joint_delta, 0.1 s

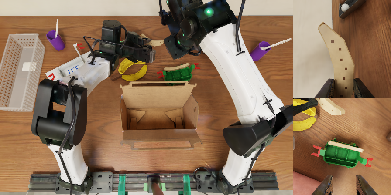R joints 27 116 127 -80 7 -6, 417 -74 251, 36 3 -93, 48 -87 15, 26. L joints -15 118 78 9 37 84, 507 21 148, 51 -75 -42, -57 7 -82, 22. Camera 61 33 788, 33 -1 -94, 0 -100 1

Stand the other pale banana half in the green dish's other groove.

R516473444538552625501 L510507494586590558478
